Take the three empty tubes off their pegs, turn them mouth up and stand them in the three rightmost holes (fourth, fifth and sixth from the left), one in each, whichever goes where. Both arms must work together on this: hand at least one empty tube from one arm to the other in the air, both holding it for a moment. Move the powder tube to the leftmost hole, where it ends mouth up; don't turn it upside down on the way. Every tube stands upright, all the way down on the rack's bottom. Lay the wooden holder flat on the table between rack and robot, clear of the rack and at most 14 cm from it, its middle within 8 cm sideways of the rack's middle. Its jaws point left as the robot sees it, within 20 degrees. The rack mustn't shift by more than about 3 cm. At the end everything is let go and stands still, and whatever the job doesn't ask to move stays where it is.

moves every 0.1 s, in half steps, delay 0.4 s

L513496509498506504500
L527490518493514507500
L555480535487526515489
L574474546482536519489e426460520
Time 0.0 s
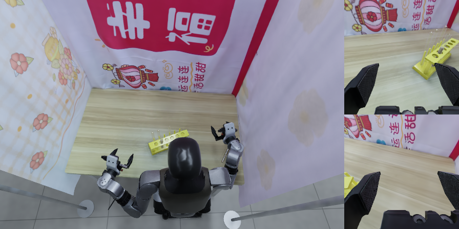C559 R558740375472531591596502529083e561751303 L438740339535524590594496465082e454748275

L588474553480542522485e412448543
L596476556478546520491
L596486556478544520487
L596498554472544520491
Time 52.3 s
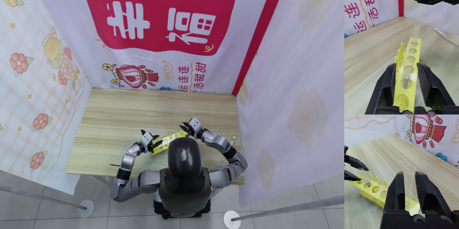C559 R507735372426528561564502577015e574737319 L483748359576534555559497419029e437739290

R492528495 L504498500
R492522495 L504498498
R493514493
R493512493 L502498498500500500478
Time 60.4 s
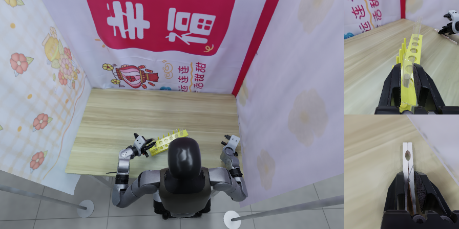C559 R584783364539565565586500449014e572745290 L474748356577530556560498420015e439740284

L504498498
hold
hold
hold
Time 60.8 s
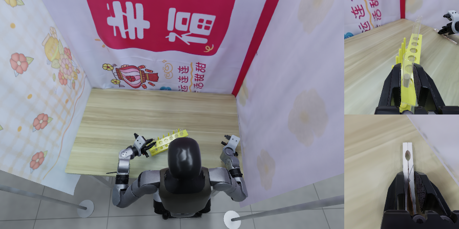C559 R584783364539565565586500449014e572745290 L475749356577530556560498420015e439740284

hold
R498484500 L500500500500500500514
R496466498500498500490 L498500500500500500509
R457462490500474500490 L492484495500500500506
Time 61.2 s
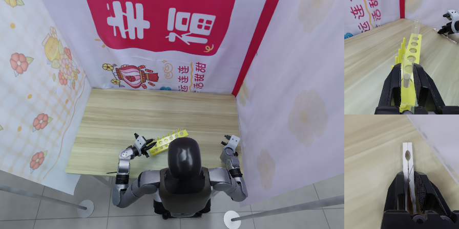C559 R584783364539565565586500449014e572745289 L475749355577530556559498419015e439740284

R423460490504454500490 L487468491
R391468485504436500490 L477444482
R373474485506428502490 L470428479
R369478481506426502490 L462428475500500500514
R371480479506428502490 L460436473500500498514
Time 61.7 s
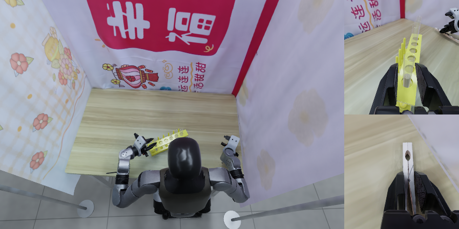C559 R582780362536566566589497455014e573743287 L474748355577530556559498420023e439739284

R371482477504426502490 L464450475500498498516
R372486473502426500490 L469460481502498498509
R370490469502426500490 L479476490500498500505
R370490469502426502490 L486488497
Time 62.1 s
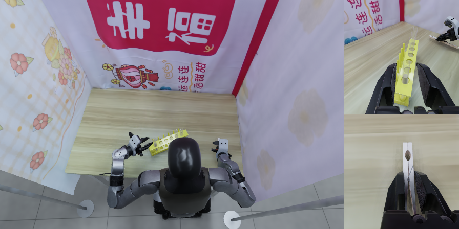C559 R562778357505566575600499494014e577738283 L469737351577531556559498419032e436735282

R373496463500426502490 L492496501
R375500461500426500490 L494498501
R375504458498426500490 L494498501
R377508454498428500490 L494498501
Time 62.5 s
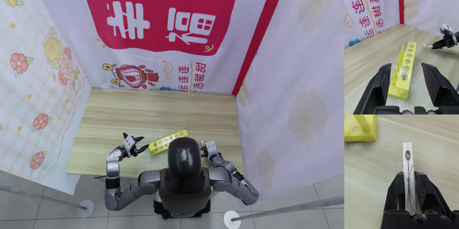C559 R540776353473566570593500536014e580736287 L466731348577530556559499419044e434732280

R378512452496428500490 L494500501
R381514454496428500490
R386518452496428498490
R387516455496428498490
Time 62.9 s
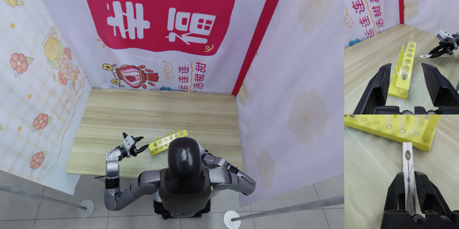C559 R518775349445564553569499573014e578738298 L465731348577530556559499419044e434731280

R395520455496432496490
R403518460498436496490
R430522470498454498490
R453526482500468500490
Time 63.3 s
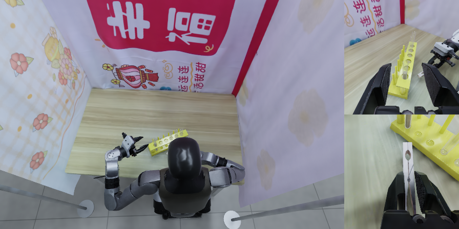C559 R497776342427564524532500595014e570742313 L465731348577530556559498420044e434731280

R478524494500484502490
R488520501502492502490
R492506503
R494500503
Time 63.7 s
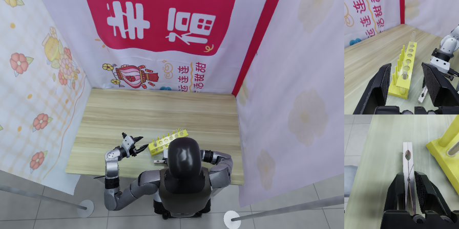C559 R481780336425566498498502600014e559743325 L465731348577530556559498420044e434731280

hold
hold
hold
R500498502502500500519
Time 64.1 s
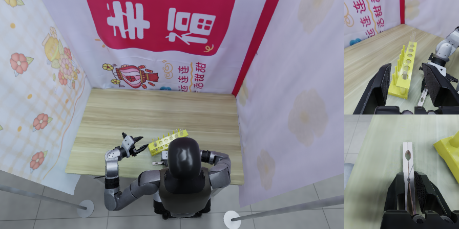C559 R479783335424565494493502600014e556743326 L465731348577530556559498420044e434731280

R500498502502500500519
R500482502502500500515
R498468500
R506440502
R511420511502504504500
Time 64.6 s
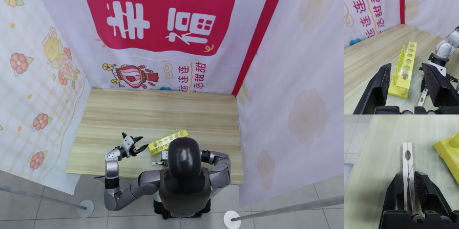C559 R479783335424564494493501600023e556743326 L465731348577530556559498420044e434731280

R541420517501510506508
R562430521501516508508
R570438526501518510509
R558440521503514512505
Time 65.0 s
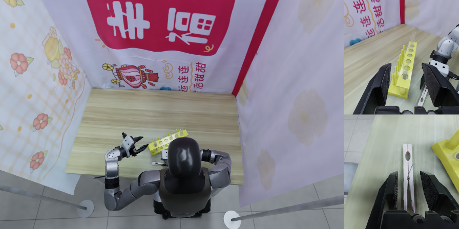C559 R481779336425566495494501600031e558742326 L465731348577530556559498420044e434731280

R539450517503510512505
R525458512503506510500
R507470509503502508500
R501478506503500506500
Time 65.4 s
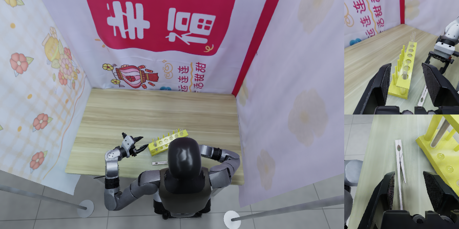C559 R493770339425566502504501600041e568738324 L465731348577530556559498420044e434731280

R496484502503498506500
R496486502
R496488502
R496488504
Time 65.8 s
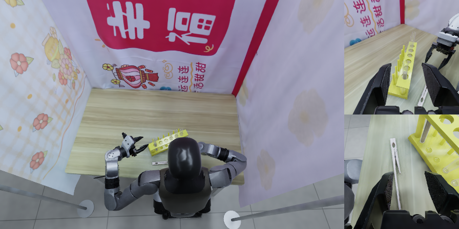C559 R498766341423564505508501600045e573735322 L465731348577530556559498420044e434731280

R498490504
R498494502
R498496502
hold
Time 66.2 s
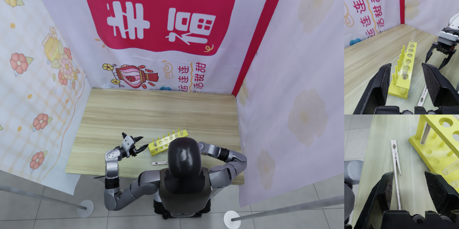C559 R498765341423563505507501600045e574735321 L465731348577530556559498420044e434731280

hold
hold
hold
hold
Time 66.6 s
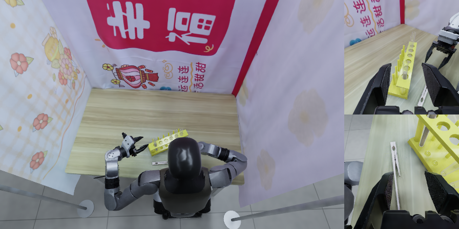C559 R498764341422562506507500600045e574734321 L465731348577530556559498420044e434731280

hold
hold
hold
hold
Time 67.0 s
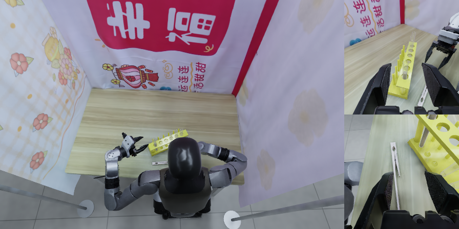C559 R498764341422562506507500600045e574734322 L465731348577530556559498420044e434731280

hold
hold
hold
hold
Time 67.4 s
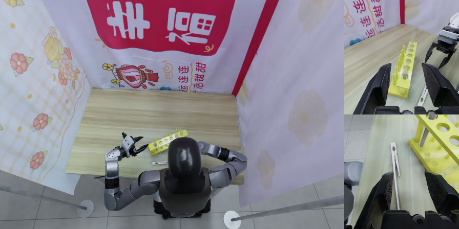C559 R498764341422562506507500600045e574734322 L465731348577530556559498420044e434731280

hold
hold
hold
hold
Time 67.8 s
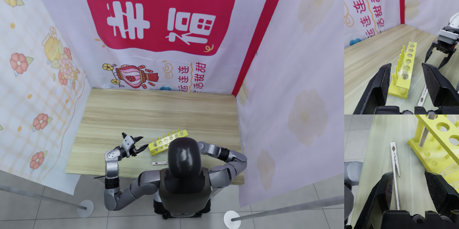C559 R498764342422562506507500600045e574734322 L465731348577530556559498420044e434731280

done
